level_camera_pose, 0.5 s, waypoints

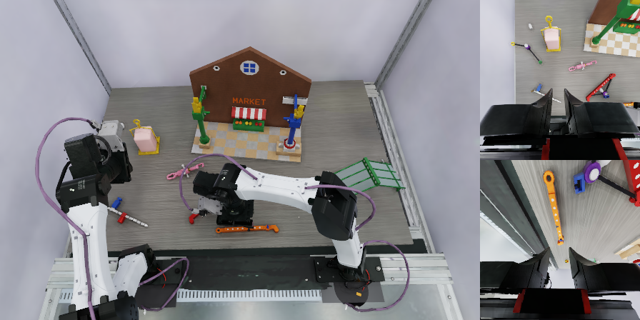R 10 876 298, 6 100 -3, 8 3 100, 40. L -337 729 402, 0 65 76, 100 -1 1, 23. Camera 966, -2 87 50, 100 2 0
R502719324506600497508503600040 L416682350500565576600499501023

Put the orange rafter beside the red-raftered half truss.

R501728324501600498496502600040 L416682350500566576600499501023
